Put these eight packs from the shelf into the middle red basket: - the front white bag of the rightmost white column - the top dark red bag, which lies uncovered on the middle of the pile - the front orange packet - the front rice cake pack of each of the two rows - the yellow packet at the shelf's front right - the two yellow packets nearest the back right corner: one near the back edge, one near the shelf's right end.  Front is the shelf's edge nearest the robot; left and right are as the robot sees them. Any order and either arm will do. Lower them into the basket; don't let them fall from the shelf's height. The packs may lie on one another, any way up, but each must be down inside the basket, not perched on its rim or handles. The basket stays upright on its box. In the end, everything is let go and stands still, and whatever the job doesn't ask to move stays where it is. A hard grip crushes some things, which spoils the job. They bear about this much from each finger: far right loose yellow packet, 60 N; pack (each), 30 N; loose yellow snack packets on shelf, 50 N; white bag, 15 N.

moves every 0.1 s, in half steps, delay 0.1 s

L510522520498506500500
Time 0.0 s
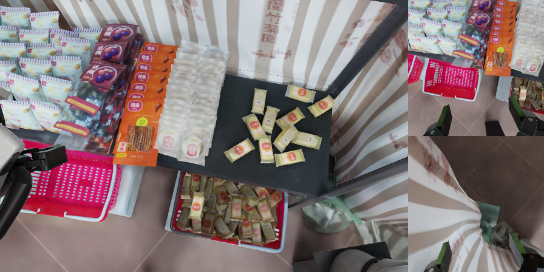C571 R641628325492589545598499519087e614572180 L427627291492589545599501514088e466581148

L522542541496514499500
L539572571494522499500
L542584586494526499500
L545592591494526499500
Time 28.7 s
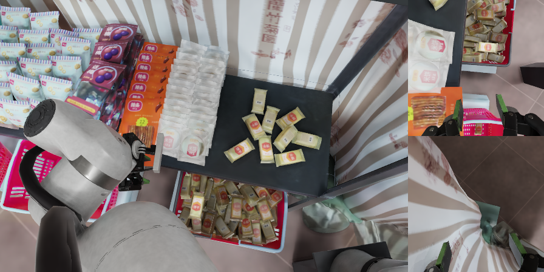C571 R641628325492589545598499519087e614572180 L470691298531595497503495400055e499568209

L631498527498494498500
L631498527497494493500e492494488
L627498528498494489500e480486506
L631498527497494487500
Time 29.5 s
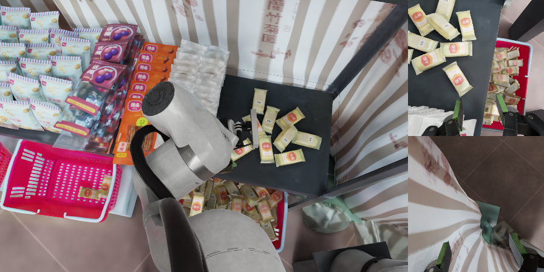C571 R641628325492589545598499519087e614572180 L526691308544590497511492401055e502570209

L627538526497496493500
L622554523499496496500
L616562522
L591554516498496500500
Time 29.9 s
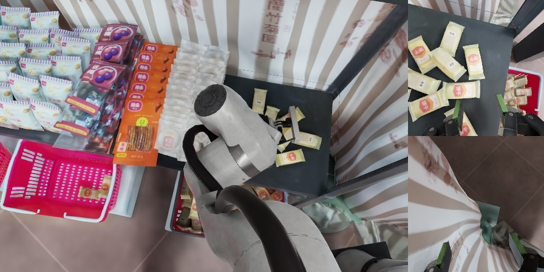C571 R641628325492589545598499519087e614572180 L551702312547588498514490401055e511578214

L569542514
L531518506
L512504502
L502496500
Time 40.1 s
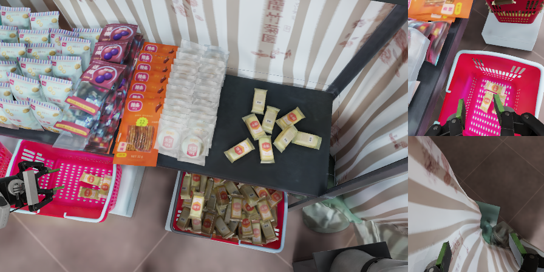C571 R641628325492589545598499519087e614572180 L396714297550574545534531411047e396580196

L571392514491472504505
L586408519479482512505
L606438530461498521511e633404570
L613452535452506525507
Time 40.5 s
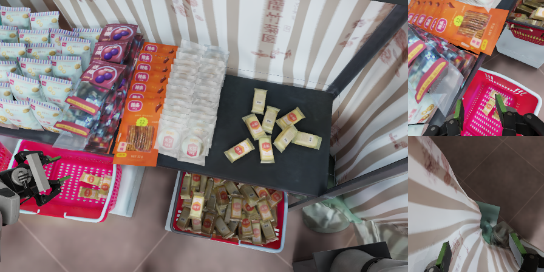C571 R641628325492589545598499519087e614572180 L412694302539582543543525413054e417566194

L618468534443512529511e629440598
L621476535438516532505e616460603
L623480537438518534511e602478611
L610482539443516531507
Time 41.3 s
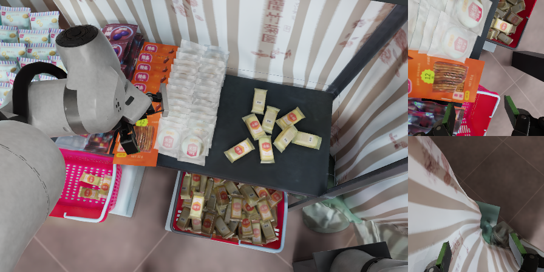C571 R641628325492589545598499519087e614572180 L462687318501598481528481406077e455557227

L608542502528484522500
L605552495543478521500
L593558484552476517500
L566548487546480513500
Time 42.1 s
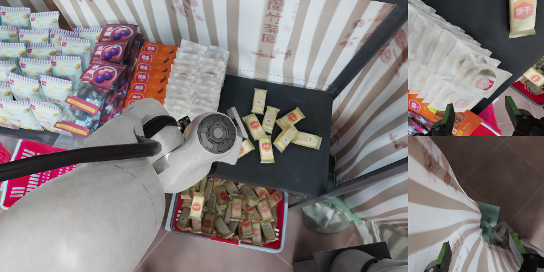C571 R641628325492589545598499519087e614572180 L494702317481594529550534420079e465558229

L506512499507496504500e522504500
L491502502e511500496
L496504497
L499508494
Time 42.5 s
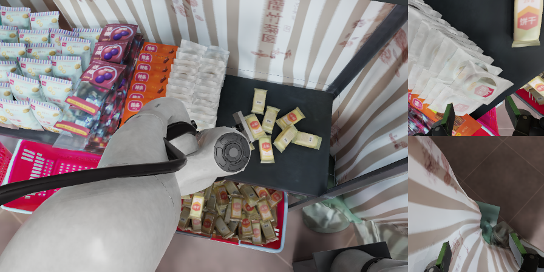C571 R641628325492589545598499519087e614572180 L496702317479593532550538422079e469559230

L497506495
L497506495
L498504498
hold
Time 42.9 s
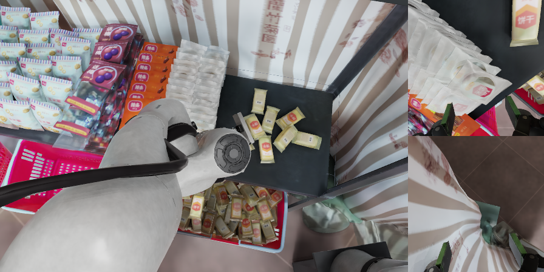C571 R641628325492589545598499519087e614572180 L495703316479593531550538422079e469559230

hold
hold
L495520505498502500500
L491540513498504498500
L492548517
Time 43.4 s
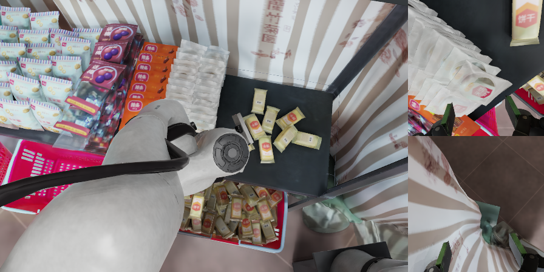C571 R641628325492589545598499519087e614572180 L494707317480593531550537421079e472560232

L495538515
L498528512
L494530509
L497520505
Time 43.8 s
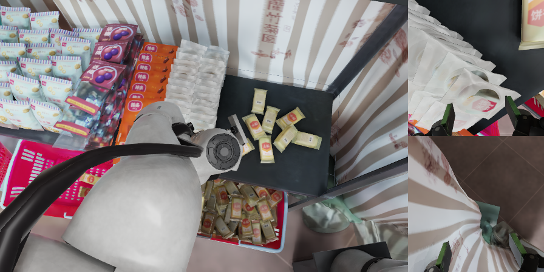C571 R641628325492589545598499519087e614572180 L493714320480593531549537421079e479564237

L502506502
L504496501498500500487
L498498498498500500487
L500498498498500500490
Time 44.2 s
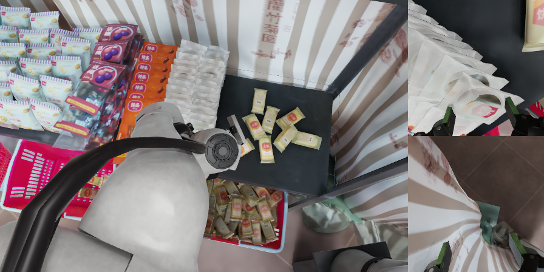C571 R641628325492589545598499519087e614572180 L493715321481593530549536421068e481566238

hold
hold
hold
hold
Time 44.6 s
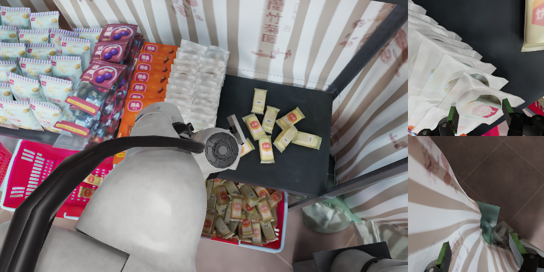C571 R641628325492589545598499519087e614572180 L493715320481593530549536421067e481565239

hold
hold
hold
hold
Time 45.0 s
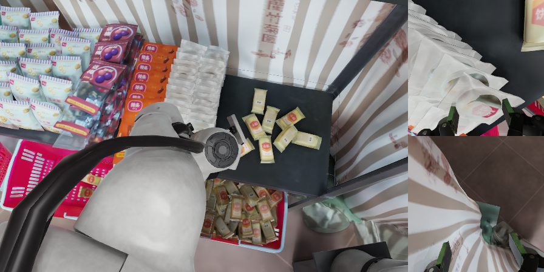C571 R641628325492589545598499519087e614572180 L493715320481593530549536421067e479565238

L504478493
L507456485
L510444482e452468454
L508450483e455474458
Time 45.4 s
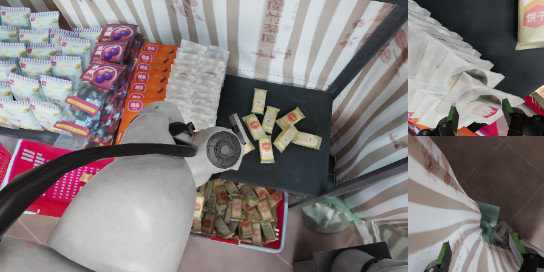C571 R641628325492589545598499519087e614572180 L494707318481593530549536421067e475562234

L504478491
L500494498
L498504502
hold
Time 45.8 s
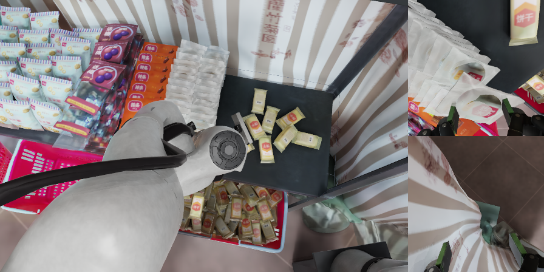C571 R641628325492589545598499519087e614572180 L495704317481594530549535420067e470559230

hold
hold
hold
hold
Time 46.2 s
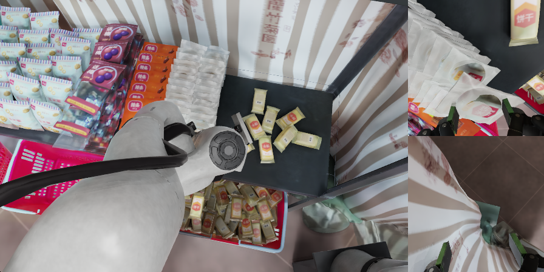C571 R641628325492589545598499519087e614572180 L495705317481593530549536421067e469559230

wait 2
L473482491497504504500
L447462481493508507500
L411436466486512507500
L394426460484516507500
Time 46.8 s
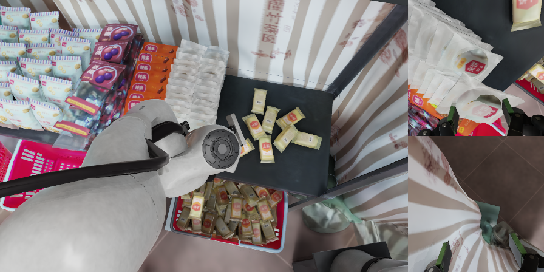C571 R641628325492589545598499519087e614572180 L485698314478594527543534416067e457558224

L382434460484516507500
L381442462485518505500
L379458465487520503500e355538411
L374468468490520500500e366552405
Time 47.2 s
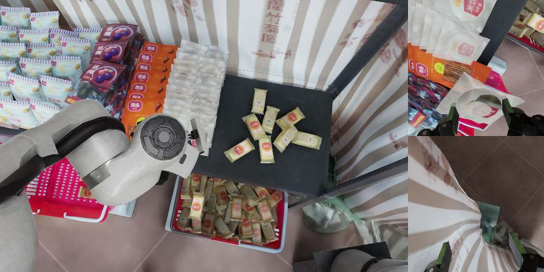C571 R641628325492589545598499519087e614572180 L459685307477595520530526408067e428560207

L369484471491522496500
L368492477491522494500
L369502480491522492500
L371506482493522493500
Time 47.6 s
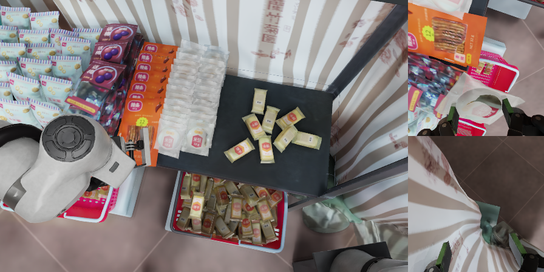C571 R641628325492589545598499519087e614572180 L431684302483597516516519403067e410570189

L369508484494522491500
L369510484494522491500e461550451
L374524487493520493500e462544476
L377536491493520494500
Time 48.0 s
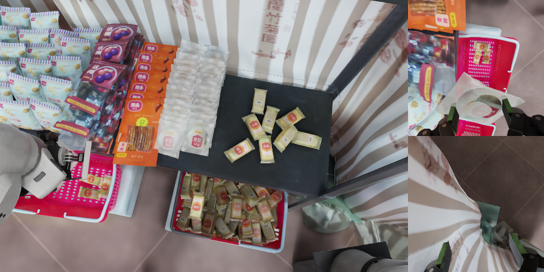C571 R641628325492589545598499519087e614572180 L402687298491599514502514401067e403578180

L388560498491518494500
L393572503493516496500
L411596508492512498500
L424608511494508501500
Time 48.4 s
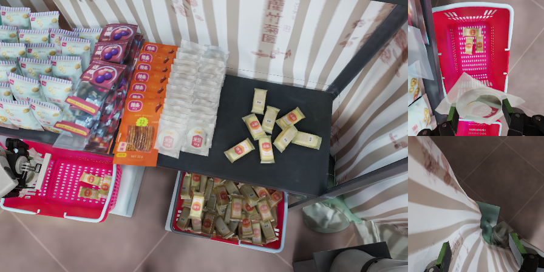C571 R641628325492589545598499519087e614572180 L379702296494599508492508401067e394585186

L443620517495506503500e447542579
L449626518495504503500e449552581
L456628518495502503500
L457630520495502503500
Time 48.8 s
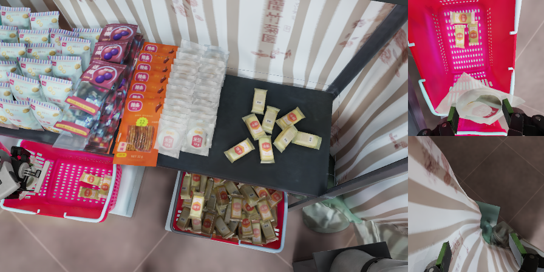C571 R641628325492589545598499519087e614572180 L368728299491600503489502401067e384596201

L463634519497502504500
L466632518497502504500e468586569
L477632522e477584573
L485632525
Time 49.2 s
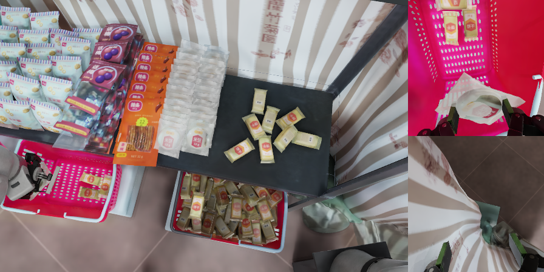C571 R641628325492589545598499519087e614572180 L361756302489599501487499401067e376616213

L491636525
L490638520
L490622520e505596554
L494606521e514580560
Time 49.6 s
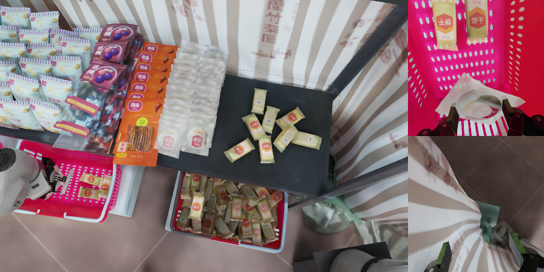C571 R641628325492589545598499519087e614572180 L360784305490599501488500401067e374635224

L495578515
L498564508
L502534498
L500510500e503506507
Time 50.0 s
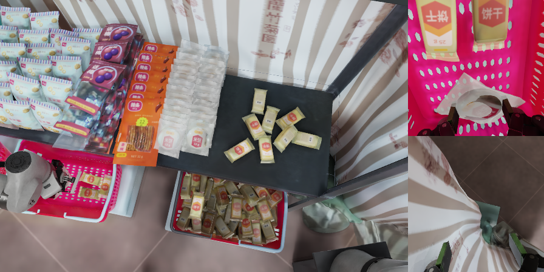C571 R641628325492589545598499519087e614572180 L359798307489599501487500401067e376646231

L502496502500500500513e502490511
L506498501498500498513
L508502500500500498510
L505502497
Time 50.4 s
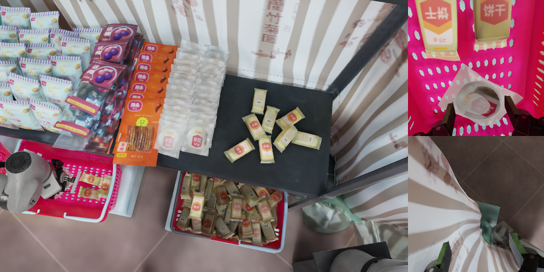C571 R641628325492589545598499519087e614572180 L358797307489599501487500401080e377646232

hold
hold
hold
hold
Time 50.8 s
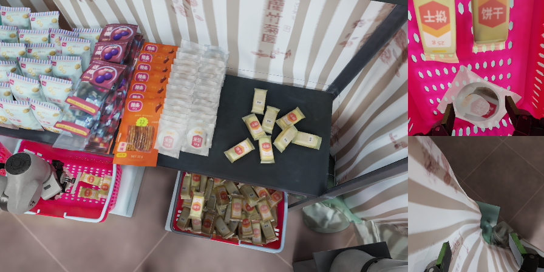C571 R641628325492589545598499519087e614572180 L359797307489599502487500401079e376645231

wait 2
L507470493
L517440489
L529394479
L534374472
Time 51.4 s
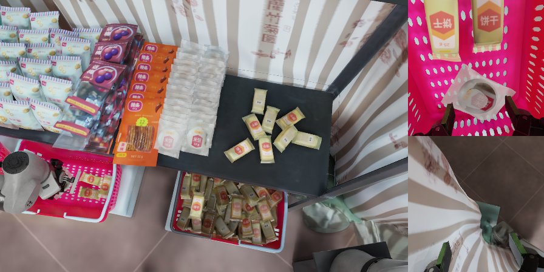C571 R641628325492589545598499519087e614572180 L361786306489599502487501401079e376634230

L541368470e512360482
L541372470e525362487
L542374474498500498500
L544374472499498494500
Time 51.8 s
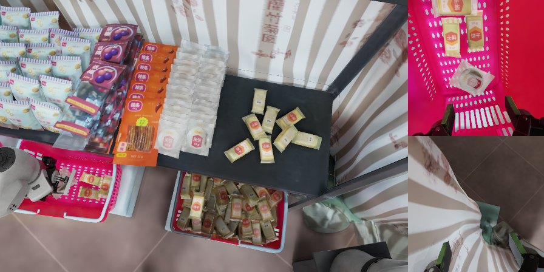C571 R641628325492589545598499519087e614572180 L369759301489599502487500401079e380608224

L550376467505498487500
L552378464508498481500
L560382465509496473500e556404424
L566382468510496469500e562416417
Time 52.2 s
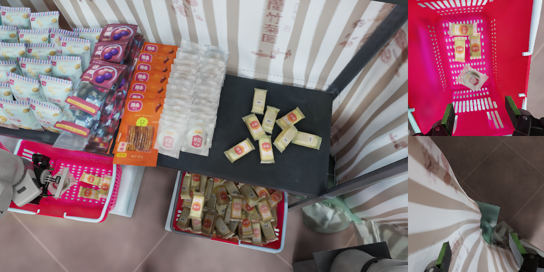C571 R641628325492589545598499519087e614572180 L380733296502600507491507401079e389588210

L567382471510496469500
L570382467510494469500
L576390477509492475500
L586394489506492483500
